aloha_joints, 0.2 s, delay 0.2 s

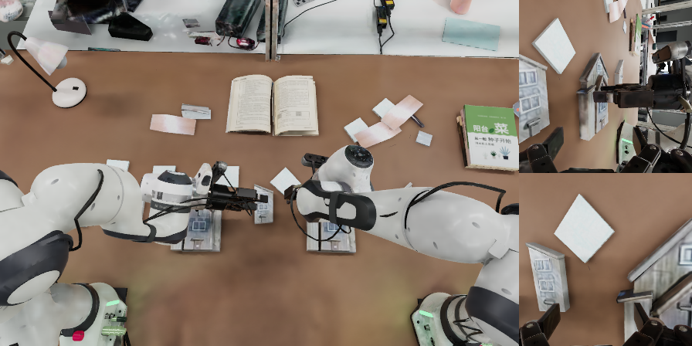R joints 81 17 -29 -136 54 154 6, 331 -105 72, -4 29 -96, -2 -96 -29, 87. L joints -62 16 15 -141 -126 126 66, 308 20 136, 2 -92 -38, 1 -38 92, 84. Camera 1 4 1129, 38 2 -93, 3 -100 -1
[-1.086, 0.278, 0.266, -2.463, -2.204, 2.207, 1.157, 0.96, 1.412, 0.301, -0.513, -2.374, 0.941, 2.690, 0.109, 1.00]

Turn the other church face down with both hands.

[-1.174, 0.373, 0.218, -2.298, -2.212, 2.429, 1.049, 0.26, 1.302, 0.190, -0.473, -2.517, 1.237, 2.697, -0.265, 0.54]
